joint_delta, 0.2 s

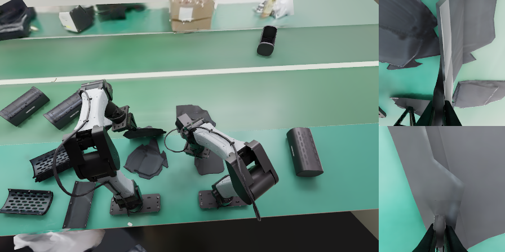R joints 31 77 44 -57 7 53, 183 -93 55, 8 -9 -99, -38 -92 6, 9. L joints 12 94 80 -81 22 -78, 277 175 152, -1 -38 -93, 100 1 -1, 9. Camera -155 -34 854, 52 -3 -85, -6 -100 0

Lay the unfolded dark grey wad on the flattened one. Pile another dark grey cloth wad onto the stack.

R500500500500500500491 L510453440462481539491
